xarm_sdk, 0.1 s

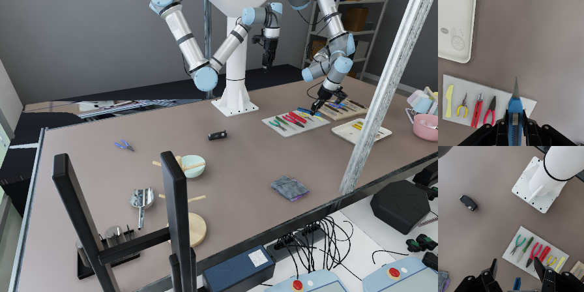R 330 6 360, 0 0 -100, -56 83 0, 73. L 571 170 167, -28 -7 -96, 31 -95 -2, 26. Camera 1445 -870 789, -74 38 -56, 45 89 0
right.set_servo_cartesian([330.5, 6.0, 360.3, -180.0, -0.1, -146.0])
right.set_gripper_position(708)
left.set_servo_cartesian([571.3, 169.9, 166.5, -178.7, 16.8, 18.4])
left.set_gripper_position(248)

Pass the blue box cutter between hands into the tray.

right.set_gripper_position(710)
left.set_servo_cartesian([635.3, 272.5, 114.4, -178.4, 17.6, 12.4])
left.set_gripper_position(5)
